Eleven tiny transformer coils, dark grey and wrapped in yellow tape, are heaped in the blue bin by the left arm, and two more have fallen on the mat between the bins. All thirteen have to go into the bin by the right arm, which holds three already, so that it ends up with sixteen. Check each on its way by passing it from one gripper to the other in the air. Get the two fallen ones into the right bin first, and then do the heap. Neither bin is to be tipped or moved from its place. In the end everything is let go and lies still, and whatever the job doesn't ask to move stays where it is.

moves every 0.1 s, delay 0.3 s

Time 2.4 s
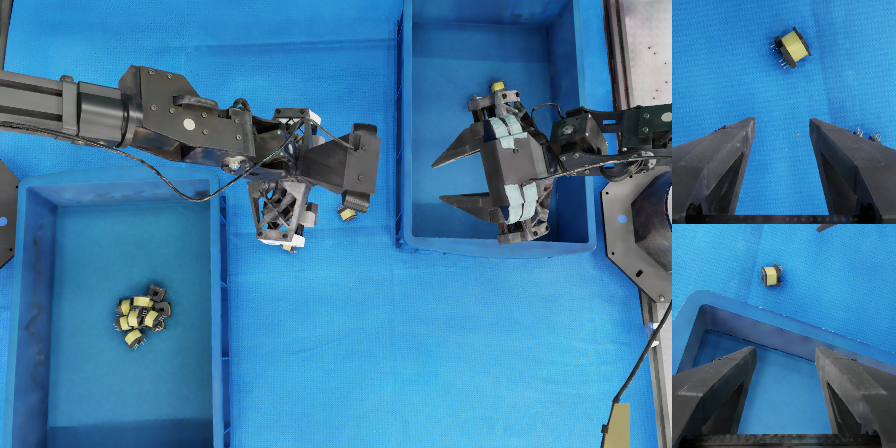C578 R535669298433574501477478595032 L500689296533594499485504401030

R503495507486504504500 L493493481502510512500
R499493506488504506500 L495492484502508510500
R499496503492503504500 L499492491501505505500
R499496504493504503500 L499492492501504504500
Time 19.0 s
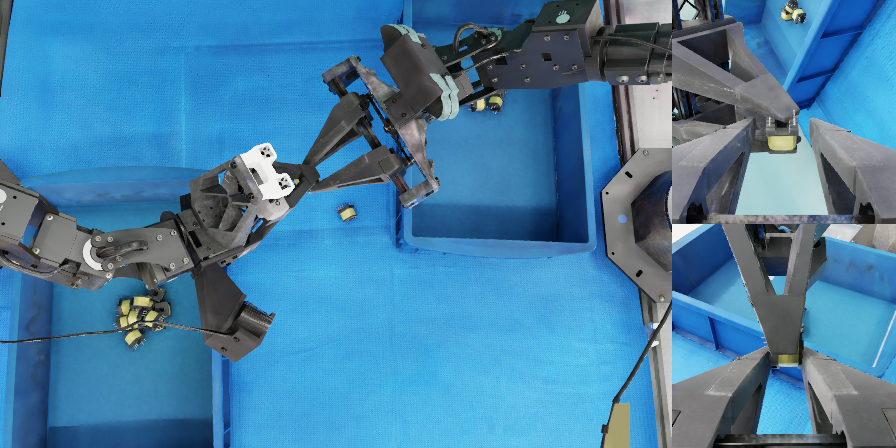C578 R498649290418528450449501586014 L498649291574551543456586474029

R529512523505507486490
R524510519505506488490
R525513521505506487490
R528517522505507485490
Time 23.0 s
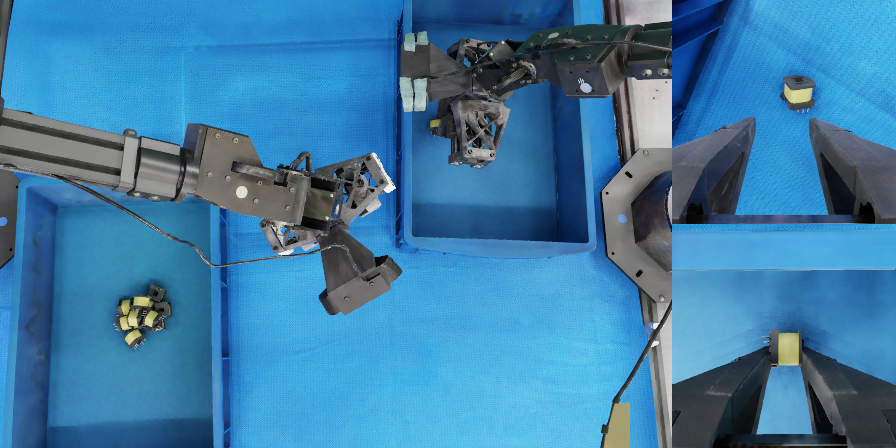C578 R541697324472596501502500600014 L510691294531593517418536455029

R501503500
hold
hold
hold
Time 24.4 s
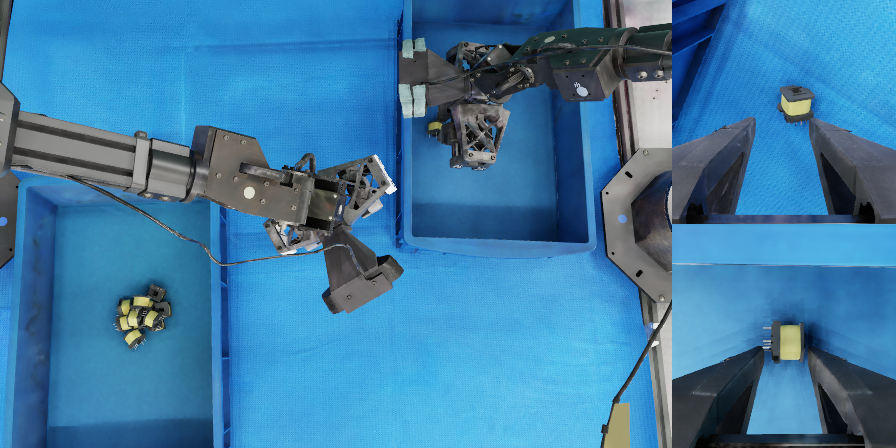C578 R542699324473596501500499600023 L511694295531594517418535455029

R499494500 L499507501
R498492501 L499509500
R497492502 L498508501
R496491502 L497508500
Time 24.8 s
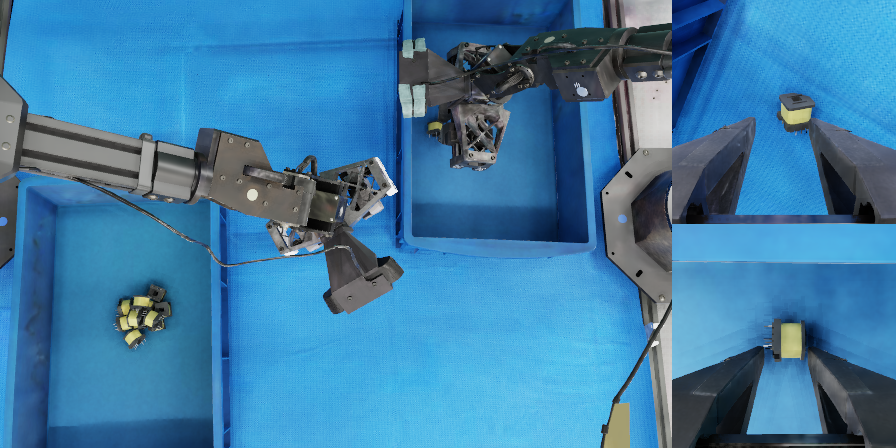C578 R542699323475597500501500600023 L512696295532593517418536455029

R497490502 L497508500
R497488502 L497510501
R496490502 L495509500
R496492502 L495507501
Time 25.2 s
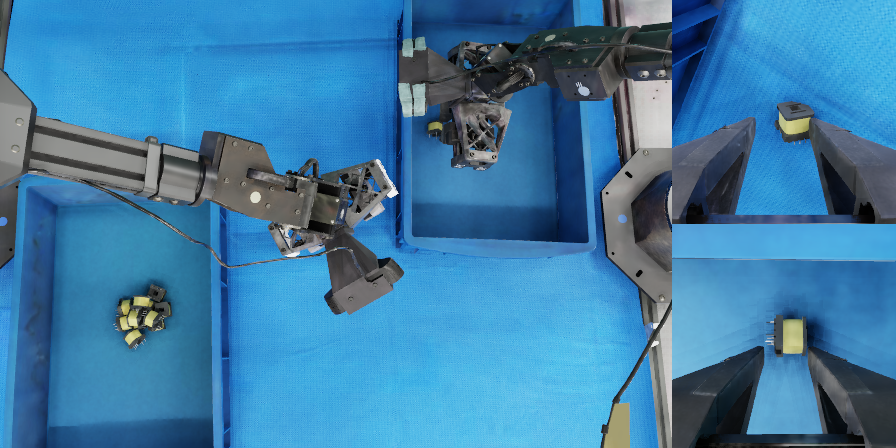C578 R542697323475597500501500600023 L513698295532593517418536455029

R496494502 L495504501
R497495502 L495504501
R497494502 L496503500
R497494502 L495503501
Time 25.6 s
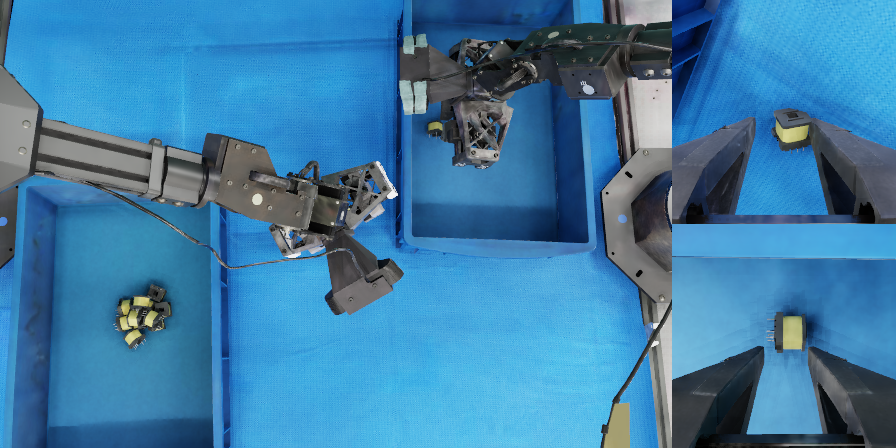C578 R542696323475597500501500600023 L513700295532593517418536455029

R497496502 L497502501
R498498501 L498501500
hold
hold
hold
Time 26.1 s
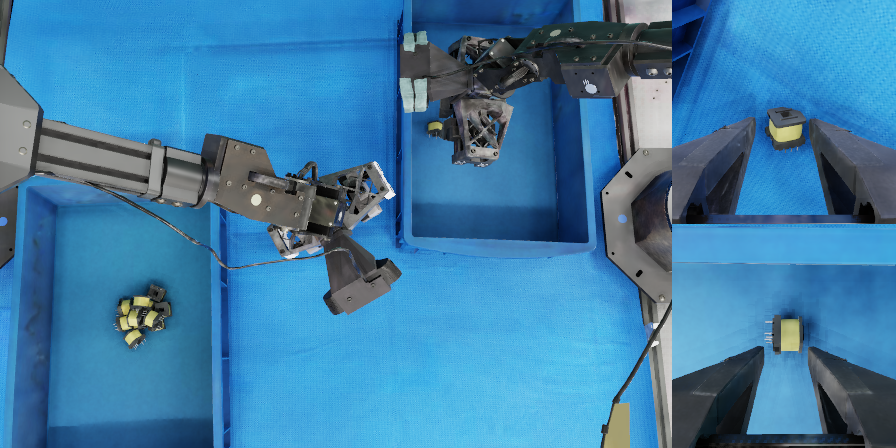C578 R542695324474596501501499600023 L512700295531593517418535454029

L499500500500500500471
L500500500500500500470
L500500499500501500484
L500500499500501500486
L501499500500501500486
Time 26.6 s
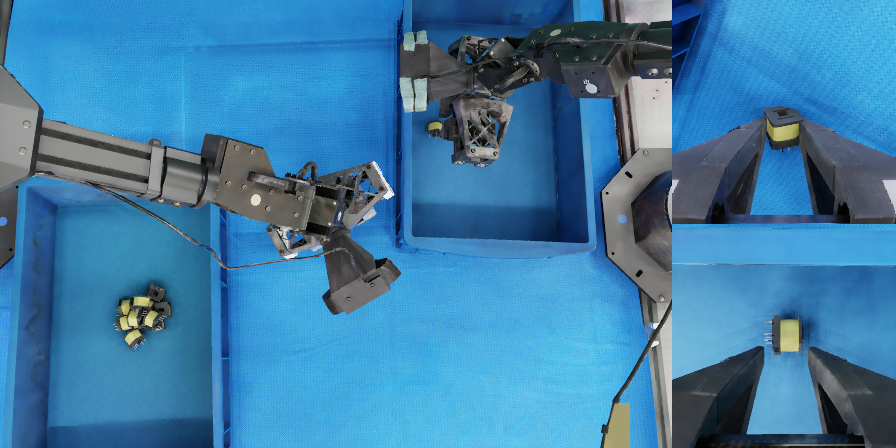C578 R542695324474596501501499600023 L511701295531594517418535454015

L500500501500500500486
R498483498498497506507 L497491498
R496466497497494512507 L493482497
R492459495495493517505 L491472496504500495490
R491461493494493518500 L492463493506500488490
R487467487493493519500 L493460490508502484490
R483470483492493519500 L493461487508503484490
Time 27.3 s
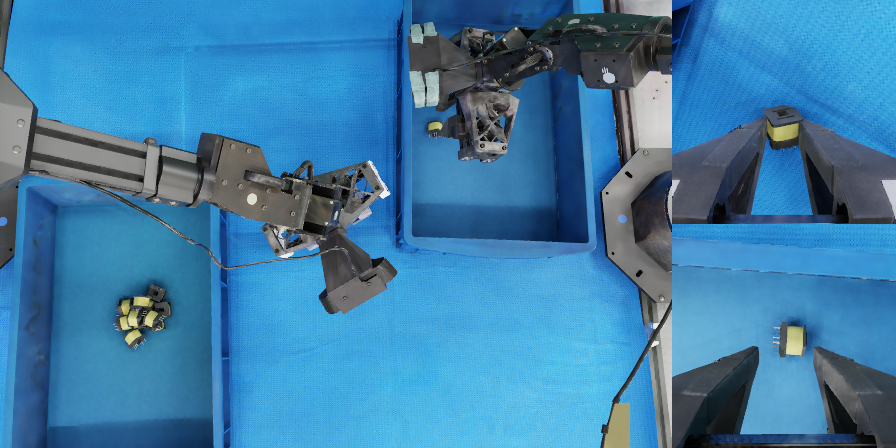C578 R538683322459591495490501600030 L508697296532593520420538453015

R479475479491493519500 L492462490509503485490
R477479478492492519500 L492462492509502485490
R474481477492492519500 L492462492509502484490
R472484475491492519500 L492462492509503484490
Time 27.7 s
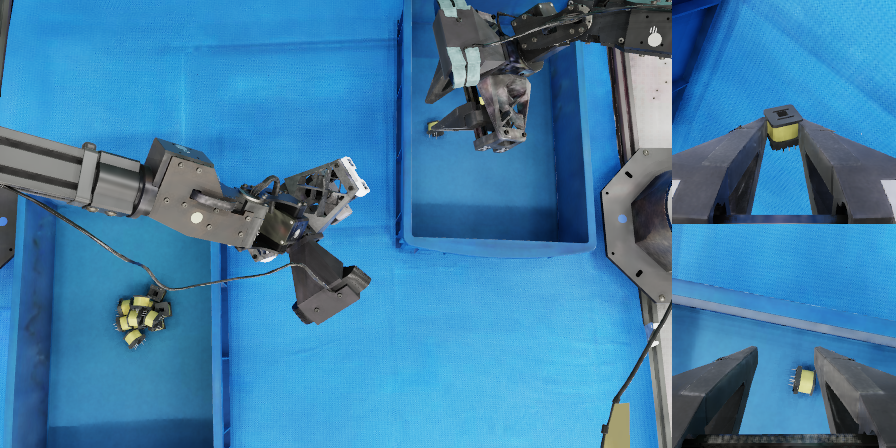C578 R532673317442580485479503598030 L505687294545585528427553457015

R471487473491492518500 L492463493509503485490
R470489472491491518500 L492463494509502485490
R469488473491491519500 L493463495509502485490
R468486474491491519500 L494463495509502485490
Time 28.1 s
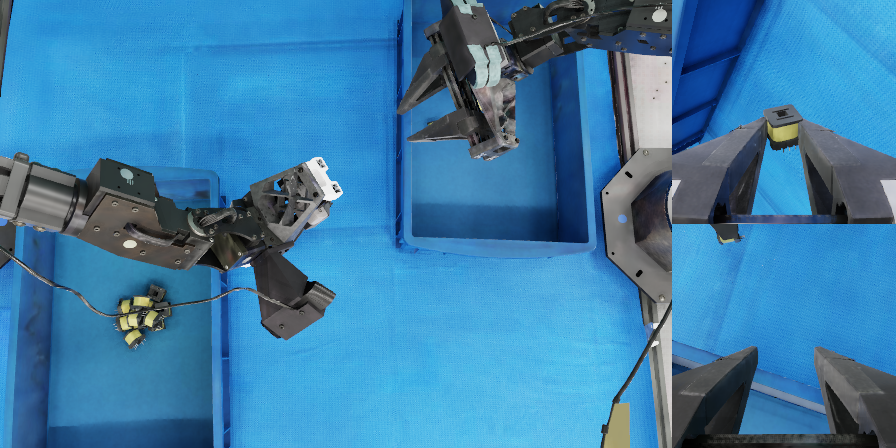C578 R522665310426562473467503594030 L502675292559572535438569463015

R468481475491491519500 L495461496509501486490
R469478476492490520500 L496460496508501487490
R474466480493492516500 L497456497505501492490
R478456483494495511500 L499452497503501496490
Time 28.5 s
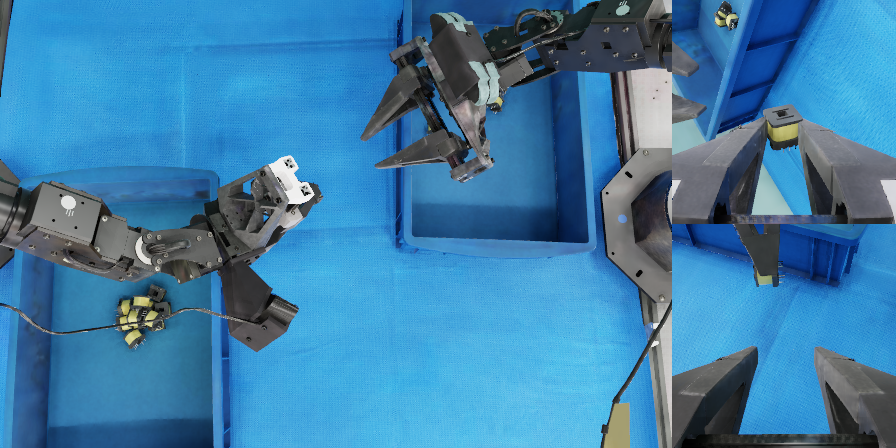C578 R511660300419542459455501589030 L499664292570558542450582470015

R486468490496497506500 L501465498
R493481494498498504500 L503479496499499497490
R498493498 L503489496
R500496498 L504491495
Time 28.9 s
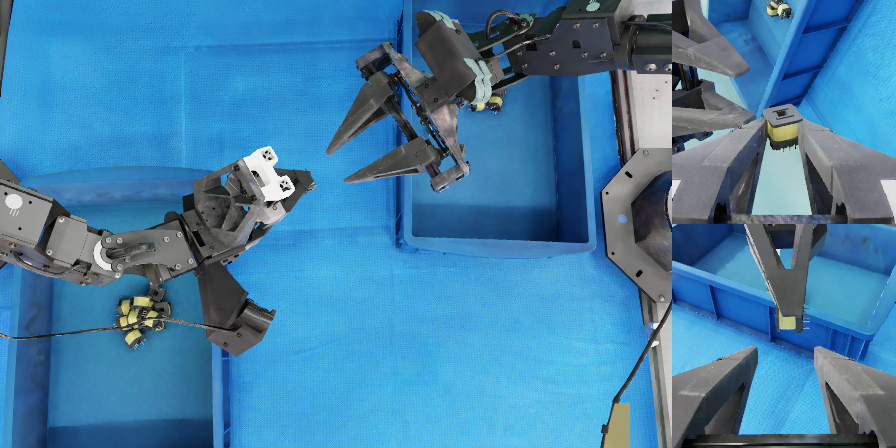C578 R504649294417527451449499586030 L497651292573552544454585475015

R499496499 L504491495
R499496499 L504491495
R500496500 L503494496
L502495498
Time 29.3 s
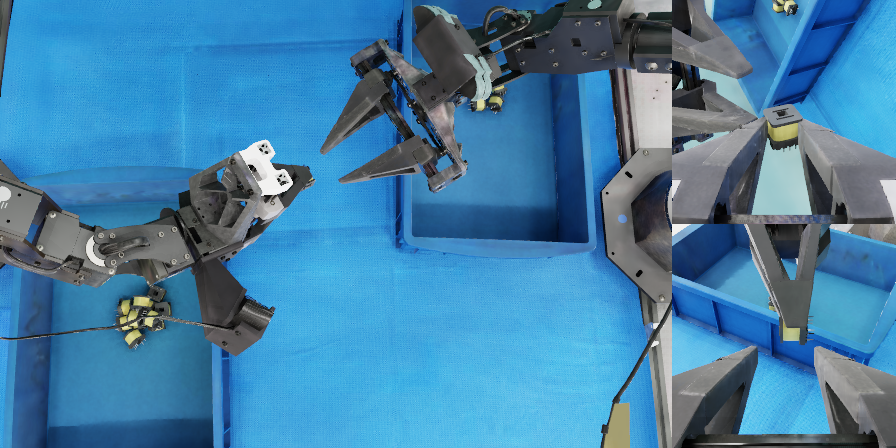C578 R503648294417526450448499586030 L498650292573552544455585474015

L501498499
hold
hold
hold
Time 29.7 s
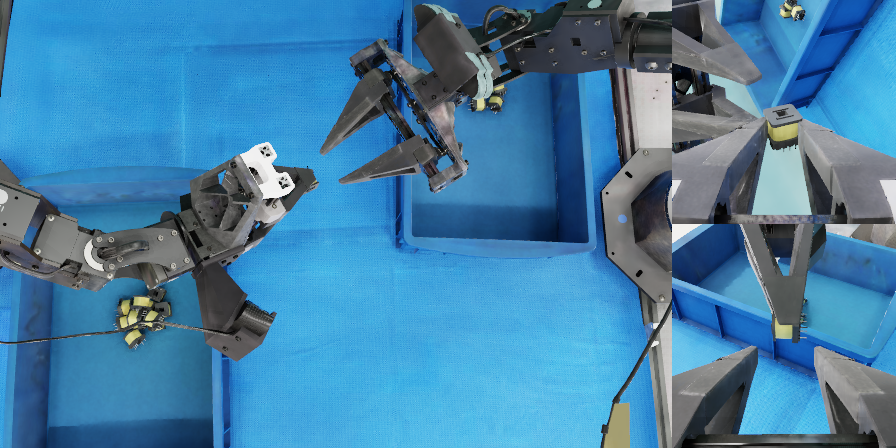C578 R503647294417525450448499585030 L498649291574551544456586474014

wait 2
R495502497
R491503494
R489505493
R492508494
R493507495
R492507496
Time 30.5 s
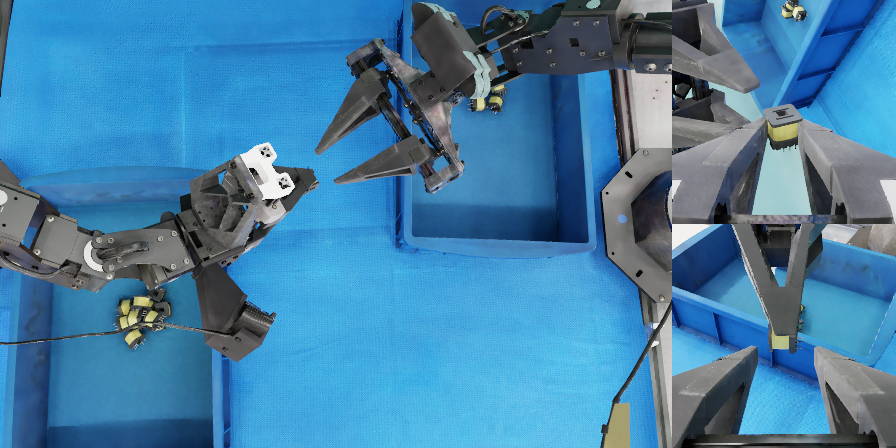C578 R501646293417524450448500586030 L498649291574551544456586474014

R492507495
R492508494
R492508494
R494508496
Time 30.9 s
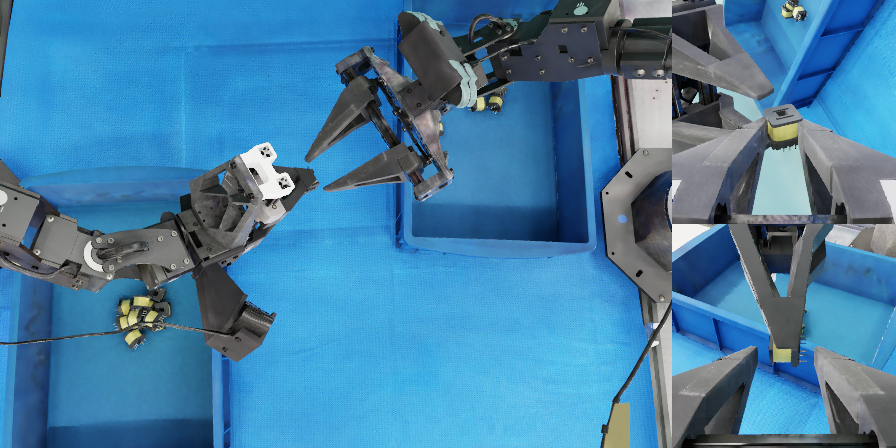C578 R499647291417524450448500586030 L498649291574551544456586474014

R496506497
R498506499
R498506499
R499505499
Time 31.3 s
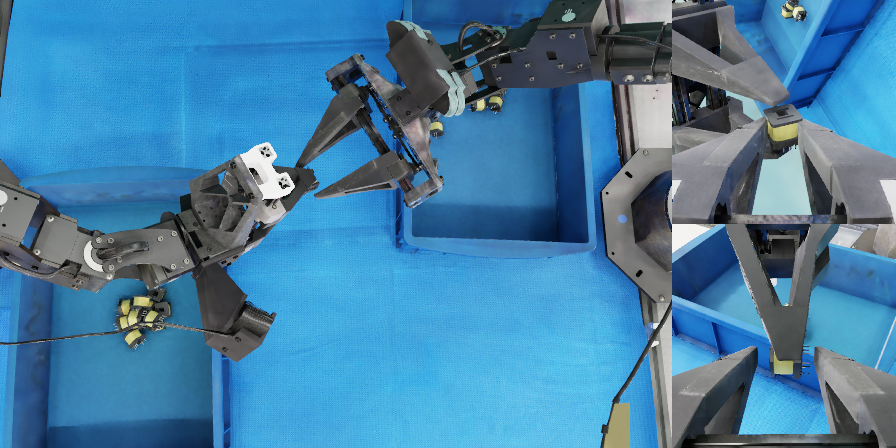C578 R497648290417524450448500586030 L498649291574551544456586474014

R499506499
R499503498
R500503499
hold
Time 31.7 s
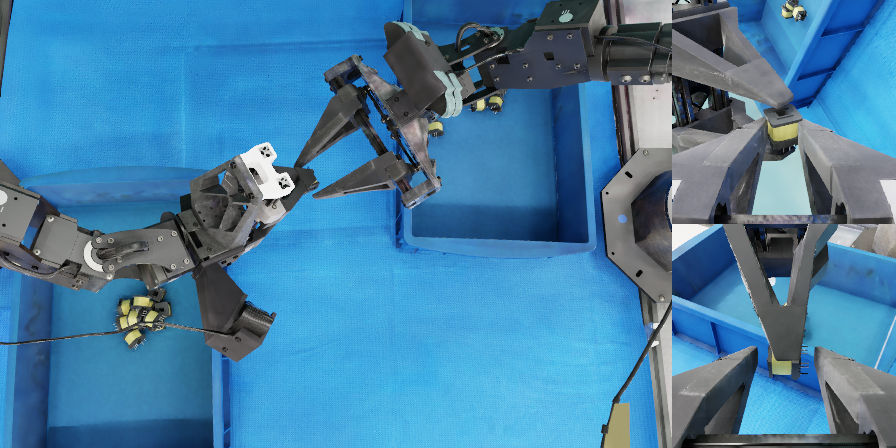C578 R497649290417525450448500586030 L498649291574551544456586474014

hold
hold
R500501500500500500469
R500500501500500500469
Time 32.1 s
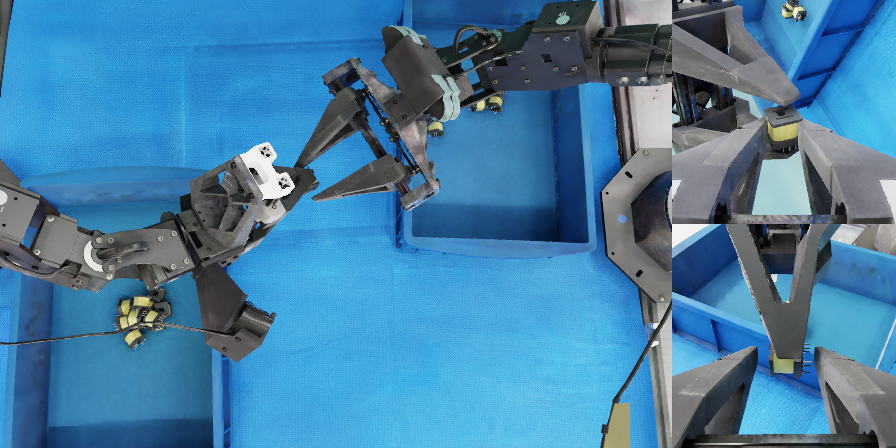C578 R497649290417525450448500585030 L498649291574551544456586474014

R500500500500500500483
R500500500500500500486
R500500500500500500486
R501500500500500500486
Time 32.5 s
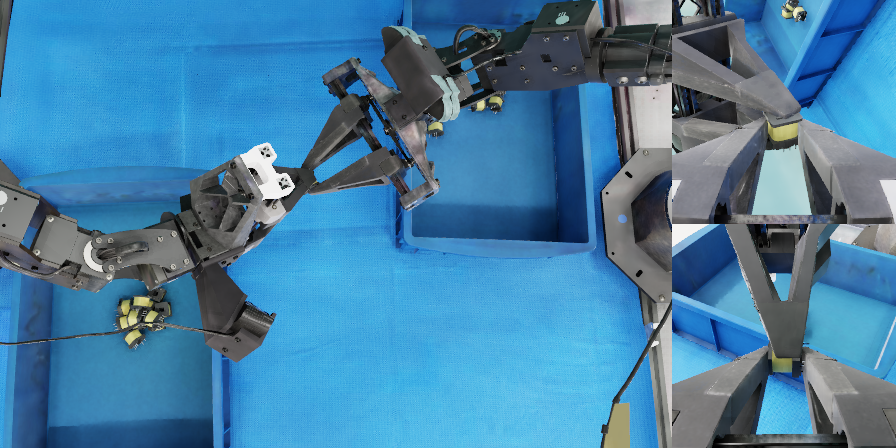C578 R497649290417525450448499585015 L498649291574551544456586474014

R500500500
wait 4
L500500501500500500517
L500500501500500500517
L500501501500500500513
hold
hold
hold
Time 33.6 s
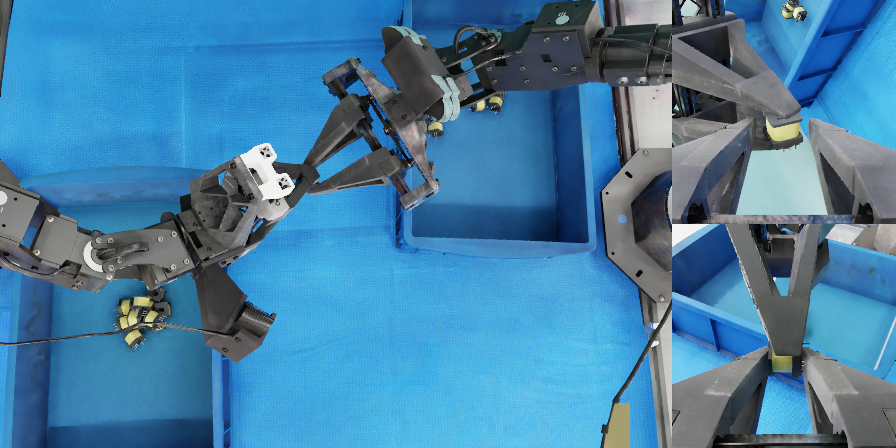C578 R497649290417525450448499585015 L498649291574551544456586475030

hold
L486501493496495502500
L473501486491490504500
R513499506502503493490 L467505481488486506500
R527498513503506487490 L467511480486485507500
R537499517505508484490 L470513484485483507500
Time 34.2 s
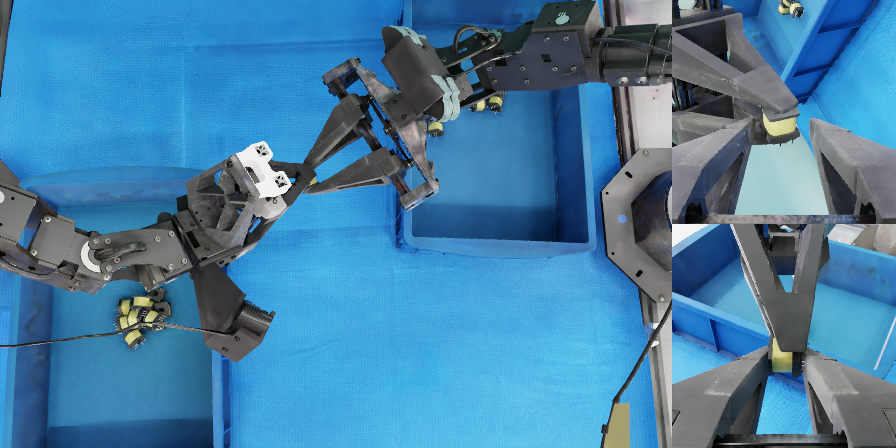C578 R497649290417525450448499585015 L495649290571554546457584467030

R540502521506509484490 L472511484485483506500
R541509520507509483490 L472511484485483506500
R541512518506509483490 L473512483485484506500
R540516518506509483490 L473513482486484506500
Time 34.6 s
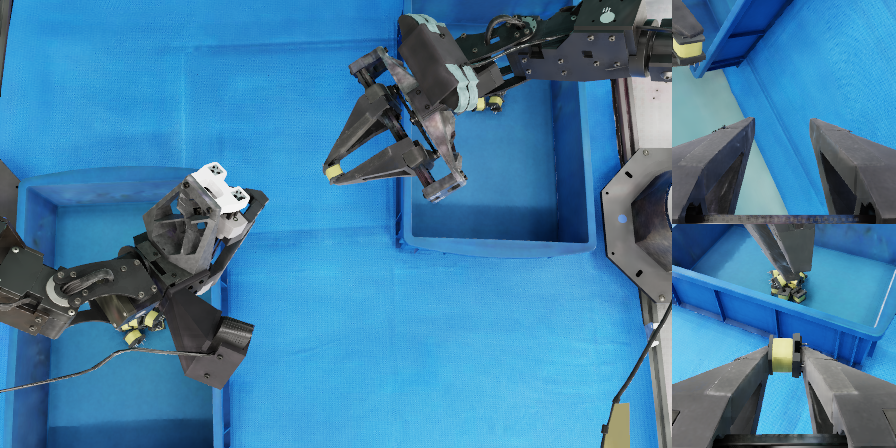C578 R506649294419541457455505589015 L483653284556568548459573445030

R539519517506509483490 L473514483486484506500
R536524517507509483490 L473514483485484506500
R535527516507509482490 L474515483485484506500
R532532515506509482490 L474516483485484506500
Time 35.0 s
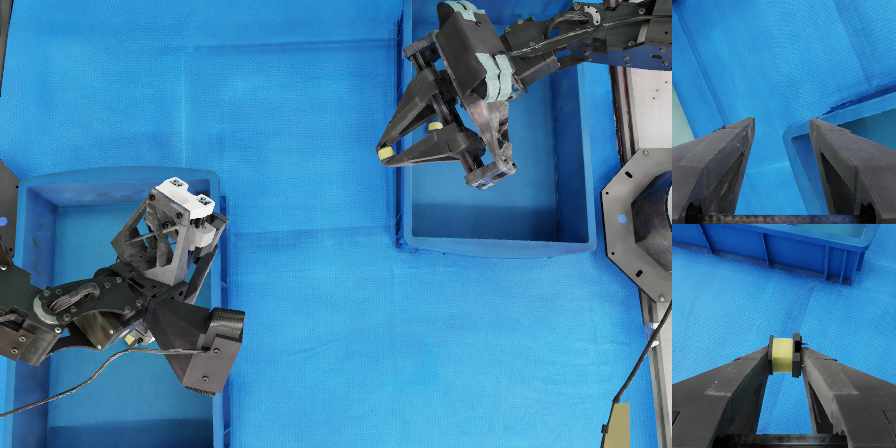C578 R520653299426559468466508594015 L473658278541579545468559426030

R529534514506509483490 L473517483486484507500
R526537513506508483490 L472519484486485507500
R523538510506508482490 L471520484486485508500
R520542507506508482490 L470521485485485508500
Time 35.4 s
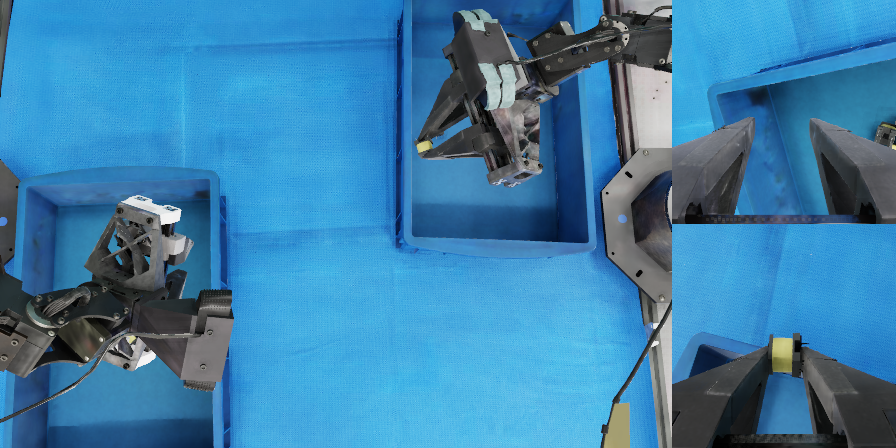C578 R531662304437575480478508597015 L465663272528589536482541411030

R517544506506507482490 L471521485485485508500
R514545505506507482490 L472521485485484507500
R512545505506507482490 L473522486486484507500
R509546503506505485490 L474522488486484507500
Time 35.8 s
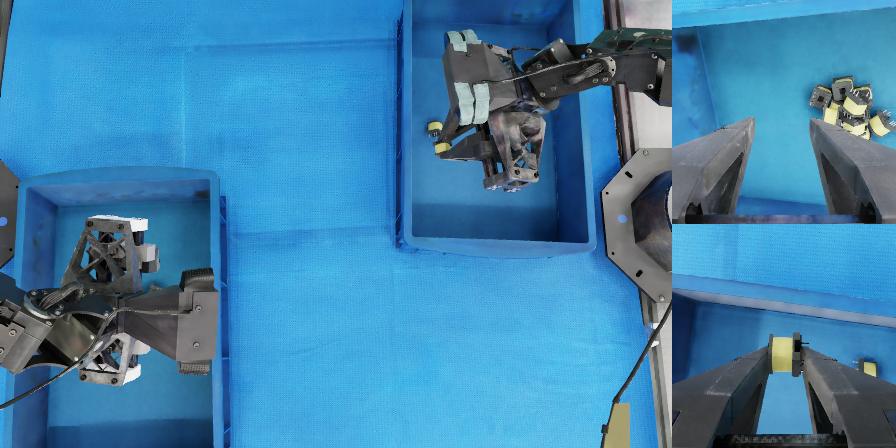C578 R537675307452587490490506599015 L455669266515596523498523403030

R506542502505503488490 L477520490488486507500
R504535501504502492490 L481517493490489506500
R504524501502501495490 L484517494494493504500
R502516502 L486517495496495503500
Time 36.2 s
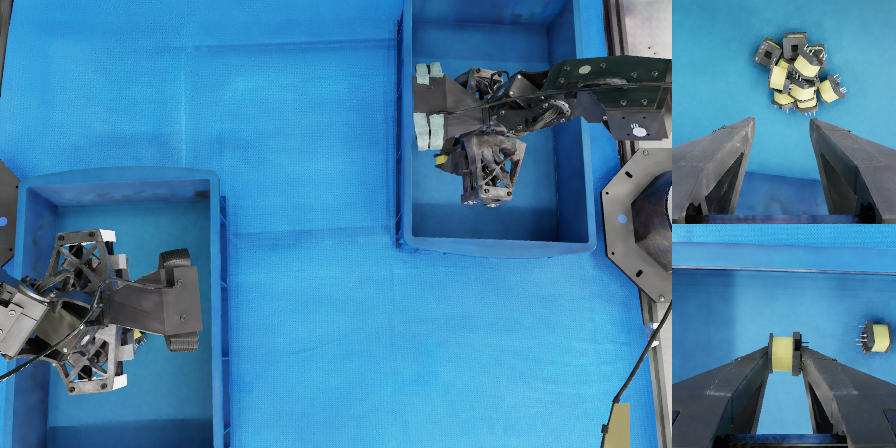C578 R540689308469595499500501600015 L446676261505600508516507401030

R503512501 L487517495498497503500
R502510501 L488515495498499503500
R503509500 L489514496
R503508500 L490514497
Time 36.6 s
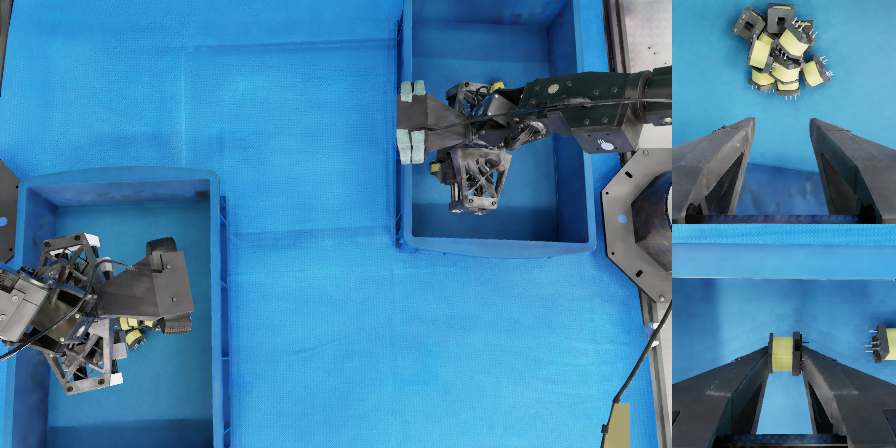C578 R540695309473596500501500600015 L443680259502600502524501403030

R503508500 L490513497500500502500
R503507500 L490513498500500503500
R503507500 L490513498500499503500
R504506500 L492511498
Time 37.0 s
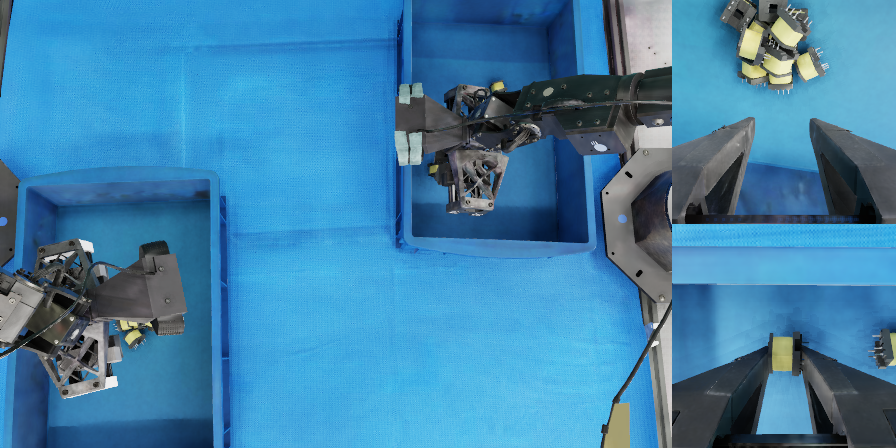C578 R540697309473596500502500600015 L440683258502600500525499403030

R503505500 L493510499500501503500
R503504500 L494508500501501503500
R503503500 L494507502501501503500
R503503500 L495507501501501503500
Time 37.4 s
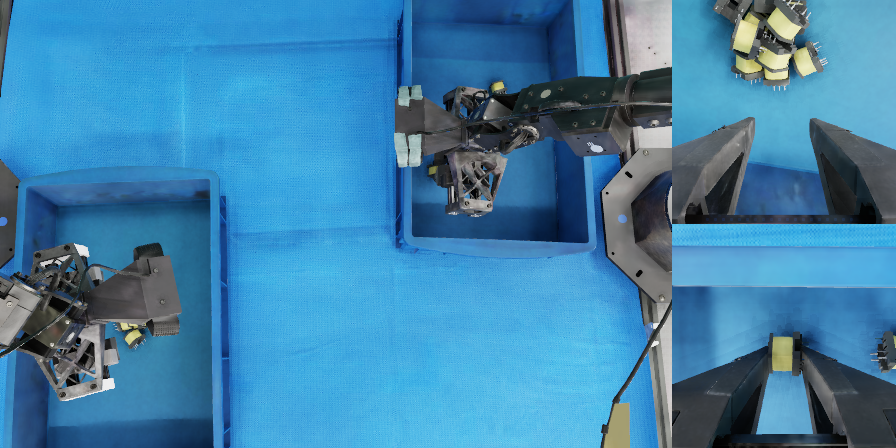C578 R540698309473596500502500600015 L439684257502600499527498404030

R503503500 L494507501501501503500
R502502500 L496505501
R502502500 L497503500
L499502500
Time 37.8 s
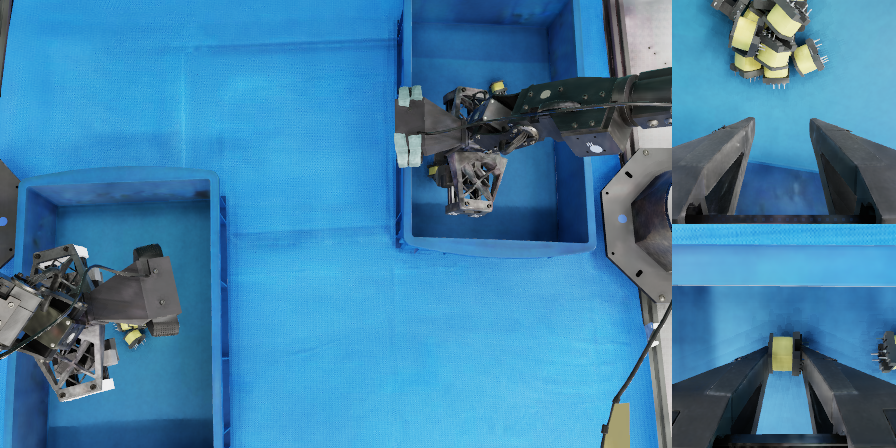C578 R540698309473596500502500600015 L439685257501600499527499404030

hold
hold
hold
hold
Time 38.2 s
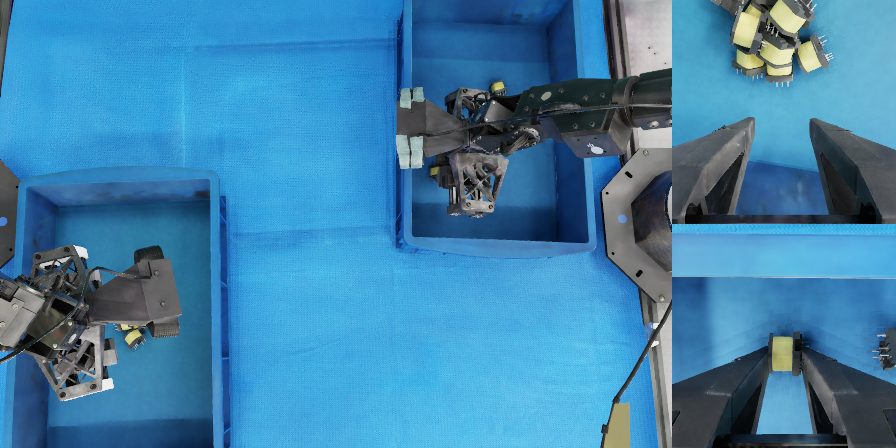C578 R541699309473596501501500600015 L438686257500600499526500403030

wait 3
R500499500500500501514 L502501501500504500500
R500500500500500500509 L505502503500509500500
R501500500500500500507 L507503504500510500500
L508502505500509499500
L509502505500509499500
L510501505499510499500
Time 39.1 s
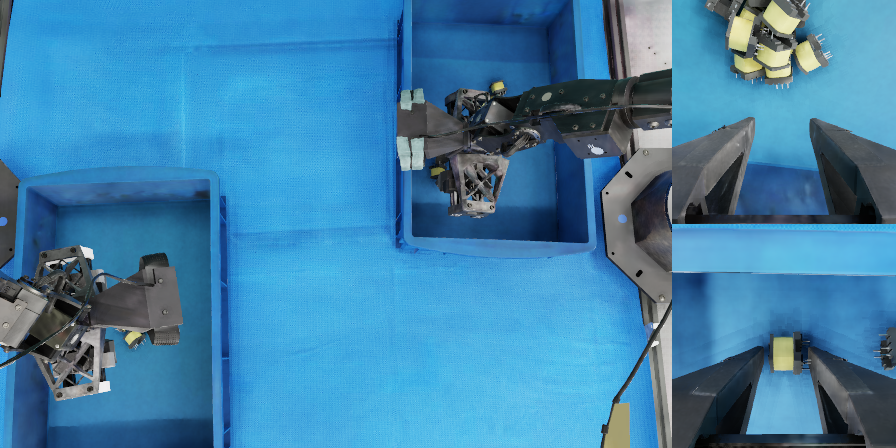C578 R541699308473596501500500600024 L439687258499600500514500401030

L511501505499510499500
L511501505499509499500
R500497500 L509502502500504499500
R499494500 L507504501
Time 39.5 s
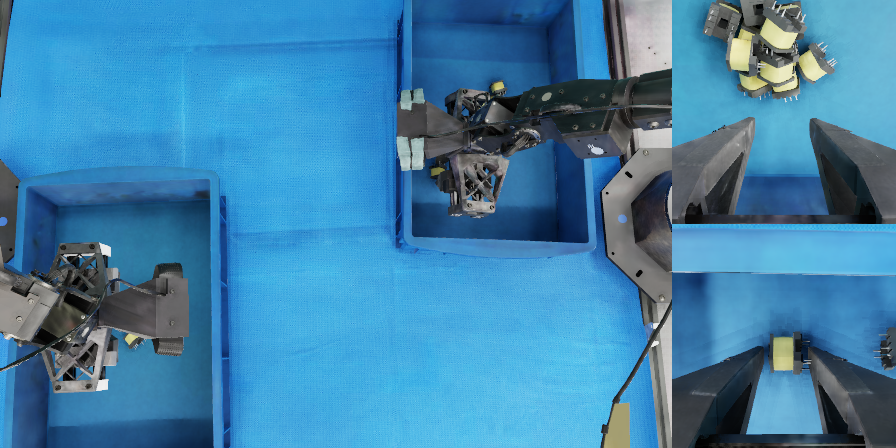C578 R541699308473596501500500600024 L440688260499600500501500400030

R500493501 L506505499
R499492501 L506506500
R498491501 L504507501
R497490501 L503507501
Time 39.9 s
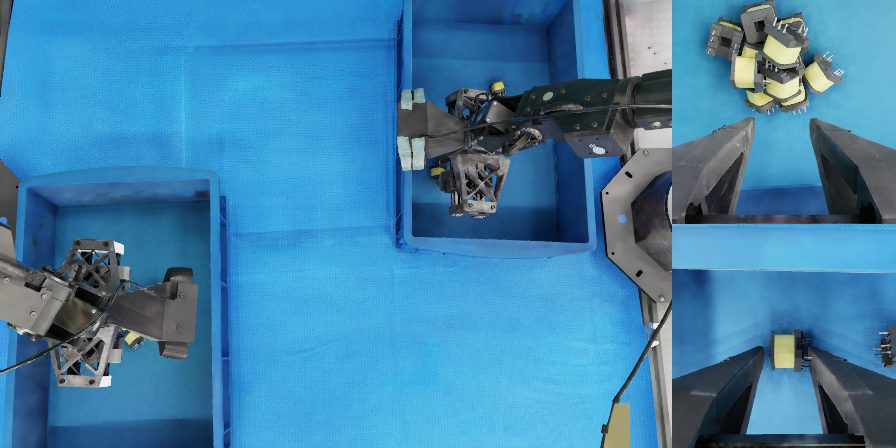C578 R541698308473596500500500600024 L441690260499600500497500400030

R496489502 L502508502
R495489501 L501508502
R495488502 L501508502
R495491502 L500505502
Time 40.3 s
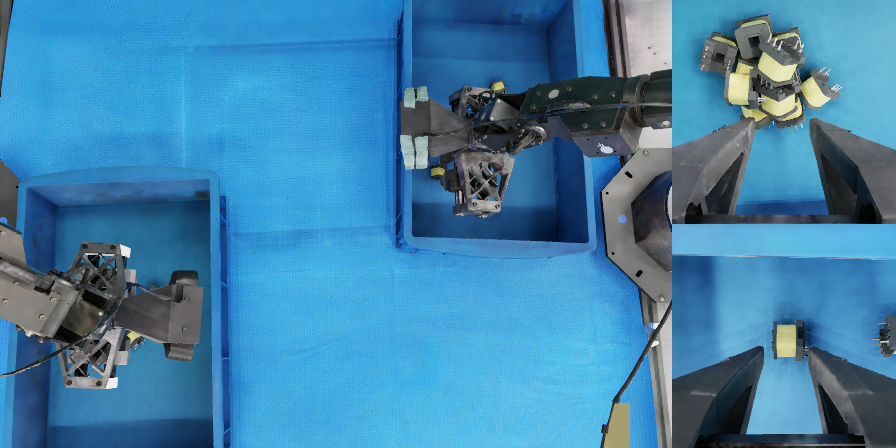C578 R542696308474597500500500600024 L442693259500600500497500400030

R494491502 L503503502
R494491502 L506501502
R494490502 L509500502
R495491502 L513498501
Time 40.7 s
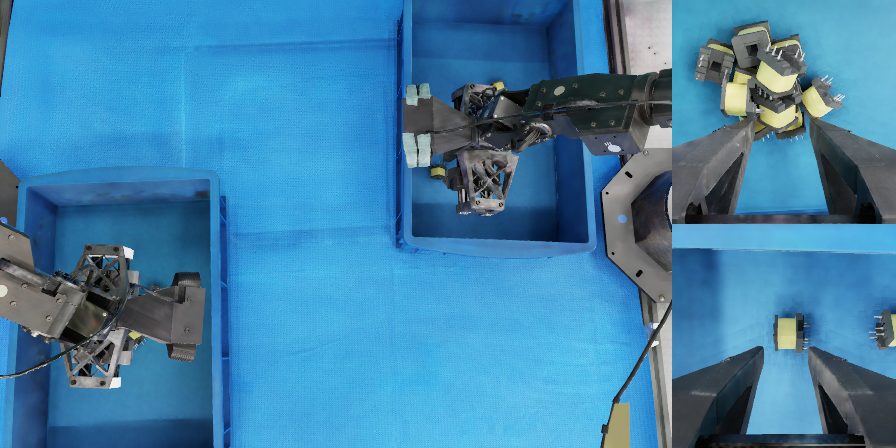C578 R542694308474597500500500600024 L442695260500600500497500400030

R494492502 L511498501
R494494502 L508497501
R495495502 L506497500
R494495502 L506497500
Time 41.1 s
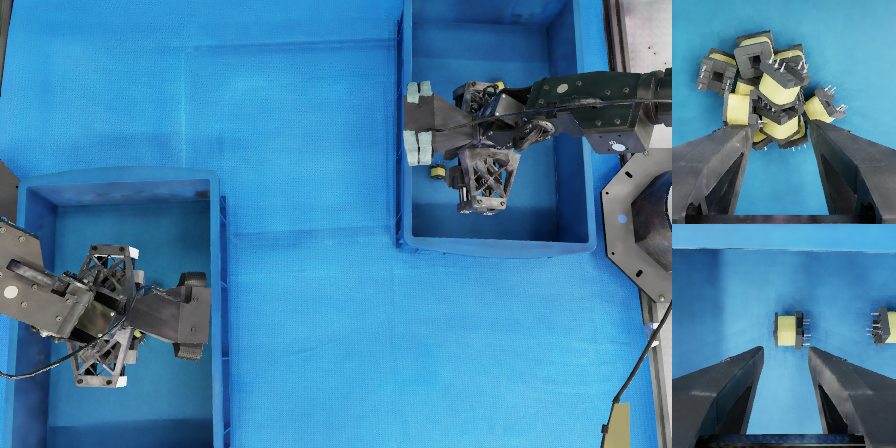C578 R542693308474597500500500600024 L444696260499600500497500400030

R494495502 L506497500
R495496502 L505497501
R498498501 L504497501
L502498501
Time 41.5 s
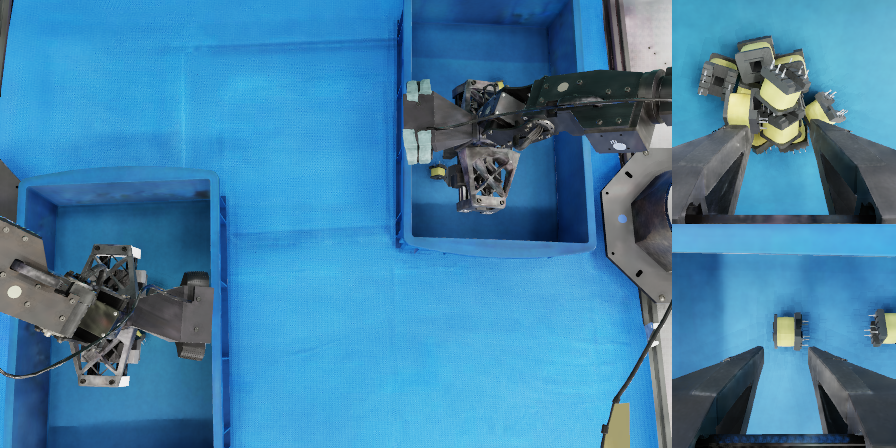C578 R541692308473596500500500600024 L444695260499600500497500400030

L502499500
hold
hold
hold
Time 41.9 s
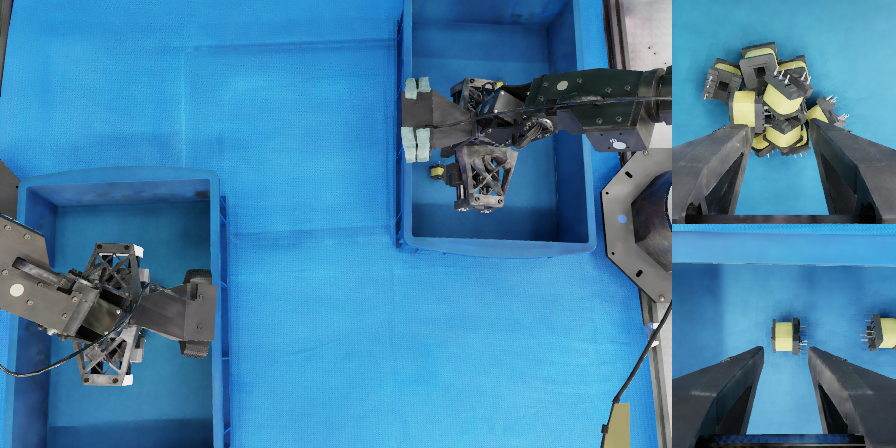C578 R541692308473596501500500600024 L445695260499600500498500400030

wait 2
L500500500499500500470
L500500500499500500470
L500500500500500500484
L499500499500500500488
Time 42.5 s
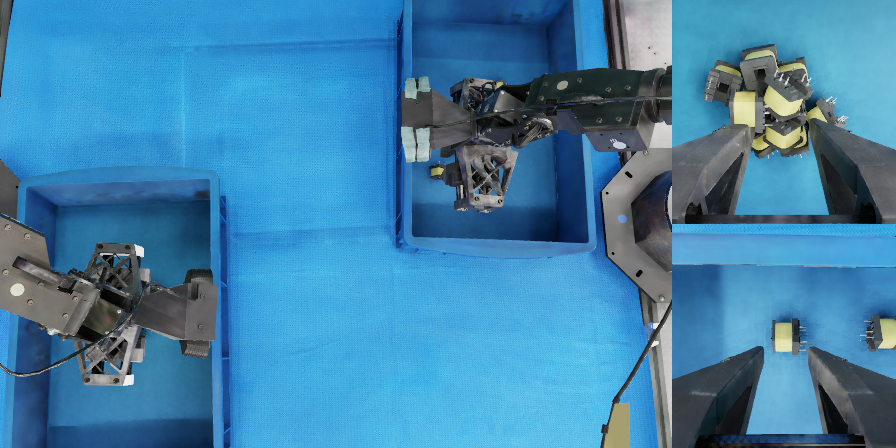C578 R541692308473596501500499600024 L446695260500600500498500400016

L499500500500500500488
L499500500500500500488
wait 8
R499489499499498504507 L502487502502502499490
R497477498498496507507 L504475503504504498490
R494471498497495512500 L511468505508508495490
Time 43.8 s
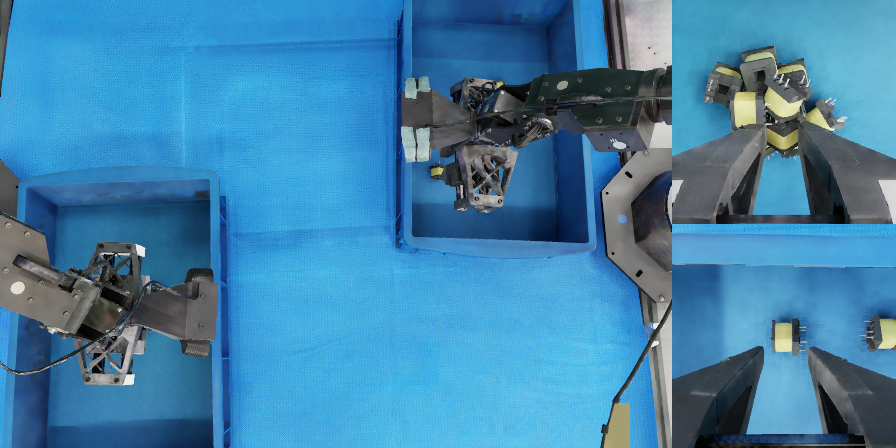C578 R541692308473596501500499600024 L446695260500600499498499400013

R494473498496495513500 L515468506511512493490
R492477496495495514500 L520470508513514492490
R491480495495495514500 L522472510514514491490
R489482494494495514500 L525474511514514490490
